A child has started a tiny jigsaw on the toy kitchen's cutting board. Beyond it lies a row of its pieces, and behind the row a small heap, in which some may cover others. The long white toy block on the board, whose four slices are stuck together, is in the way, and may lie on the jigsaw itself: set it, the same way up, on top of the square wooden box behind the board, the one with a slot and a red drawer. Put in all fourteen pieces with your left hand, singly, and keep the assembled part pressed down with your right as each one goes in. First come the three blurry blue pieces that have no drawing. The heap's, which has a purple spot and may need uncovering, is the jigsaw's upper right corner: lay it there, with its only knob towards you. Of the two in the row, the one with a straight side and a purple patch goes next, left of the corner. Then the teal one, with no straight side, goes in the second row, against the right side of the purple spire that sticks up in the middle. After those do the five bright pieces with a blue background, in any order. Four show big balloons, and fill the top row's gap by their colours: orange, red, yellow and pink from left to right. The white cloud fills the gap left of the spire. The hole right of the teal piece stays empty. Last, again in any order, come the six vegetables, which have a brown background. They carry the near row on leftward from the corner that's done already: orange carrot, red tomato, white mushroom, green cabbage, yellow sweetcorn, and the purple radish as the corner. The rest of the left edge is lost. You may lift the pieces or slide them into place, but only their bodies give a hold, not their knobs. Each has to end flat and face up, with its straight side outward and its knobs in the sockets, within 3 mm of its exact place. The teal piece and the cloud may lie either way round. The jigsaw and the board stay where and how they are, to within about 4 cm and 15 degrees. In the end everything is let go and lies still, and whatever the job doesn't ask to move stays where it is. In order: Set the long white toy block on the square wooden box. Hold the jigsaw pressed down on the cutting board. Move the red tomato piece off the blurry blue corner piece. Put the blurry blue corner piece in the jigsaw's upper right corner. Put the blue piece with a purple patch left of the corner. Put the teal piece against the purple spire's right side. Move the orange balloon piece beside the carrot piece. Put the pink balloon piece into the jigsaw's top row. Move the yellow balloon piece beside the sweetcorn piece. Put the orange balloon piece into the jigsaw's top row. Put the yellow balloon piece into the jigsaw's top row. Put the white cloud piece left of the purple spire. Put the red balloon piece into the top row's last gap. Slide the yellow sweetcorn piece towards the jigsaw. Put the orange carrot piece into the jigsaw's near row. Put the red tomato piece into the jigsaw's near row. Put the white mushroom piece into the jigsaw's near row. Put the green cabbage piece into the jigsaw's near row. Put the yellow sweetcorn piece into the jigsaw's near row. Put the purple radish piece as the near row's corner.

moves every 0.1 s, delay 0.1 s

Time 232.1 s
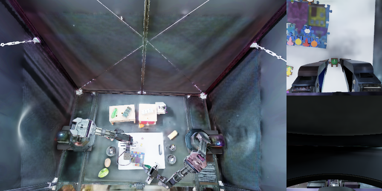C564 R502810257426539555441501420000 L483811285504599484600496502021

R503504502 L499503500
R503504502 L499503500
R502504501 L499503500
R502504501 L499503500
R503504502 L499503500
R503504502 L499503500
R502504501 L499503500
R502504501 L499503500500500501487
R502504501 L499503500500500501487
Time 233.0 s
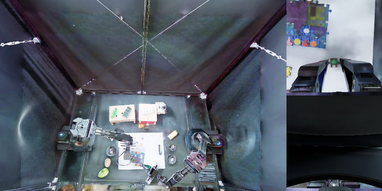C564 R502810257426539555441501420000 L483811285504599484600496502018

R502504501 L499503500500500501493
R503504502 L498503500
R502504501 L499503500
R502504501 L498503500
R503504502 L499499500500500500500
R503504502 L501495500500500498500
R502504501 L503490499499500497500
R502504501 L504485499499500496500
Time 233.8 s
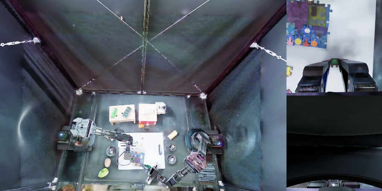C564 R502810257426539555441501420000 L483811285504599483600496503011

R503504502 L508480495499501494500
R503505501 L510477491499501493500
R502504501 L514480475499502494500
R502504501 L518482459499504495500
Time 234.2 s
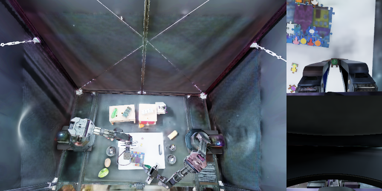C564 R502810257426539555441501420000 L484807284508598483600493504011

R503504502 L522484439499507496500
R502504501 L522489430499508497500
R502504501 L517495435499507499500
R503504502 L512499442499506500500
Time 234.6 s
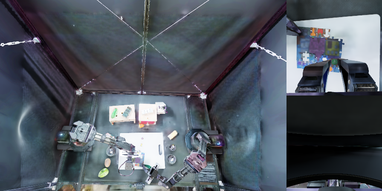C564 R502810257426539555441501420000 L490804263508598482600491497011

R503504502 L506504461500504501500
R502504501 L502506476501503502500
R502504501 L500504488
R503505501 L500502493500501500500
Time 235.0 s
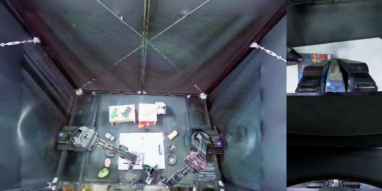C564 R502810257426539555441501420000 L490808255504598483600495494011

R503504502 L500500495
R502504501 L499500495500501500500
R502504501 L500499495
R503504502 L500498495
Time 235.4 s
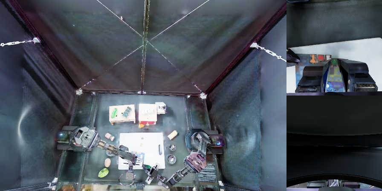C564 R502810257426539555441501420000 L490809255503599483600496495011

R503504502 L501496495
R502504501 L501496495
R502504501 L501496495
R503504502 L501496495
R503504502 L502496496
